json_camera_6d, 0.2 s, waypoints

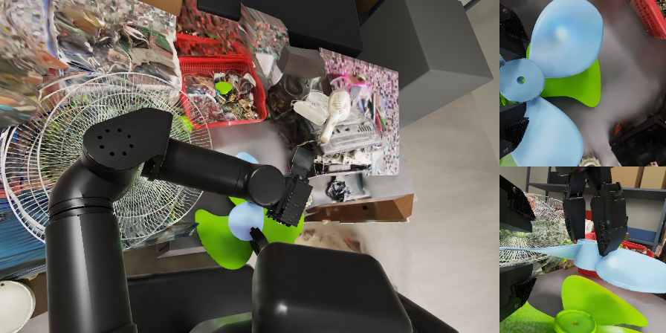R 8 178 800, -51 -82 28, -9 37 92, 39. L 33 81 840, -22 4 97, 88 43 18, 54. Camera 923, 35 -31 -88
{"right": {"position": [0.008, 0.178, 0.800], "rotation": [0.857, -0.442, 0.264, -0.093, 0.371, 0.924], "gripper": 0.039}, "left": {"position": [0.033, 0.081, 0.840], "rotation": [0.415, -0.900, 0.134, 0.882, 0.434, 0.184], "gripper": 0.054}}

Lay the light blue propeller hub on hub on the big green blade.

{"right": {"position": [0.027, 0.207, 0.787], "rotation": [0.857, -0.442, 0.267, -0.092, 0.377, 0.921], "gripper": 0.055}, "left": {"position": [0.033, 0.081, 0.840], "rotation": [0.415, -0.900, 0.134, 0.882, 0.434, 0.183], "gripper": 0.040}}
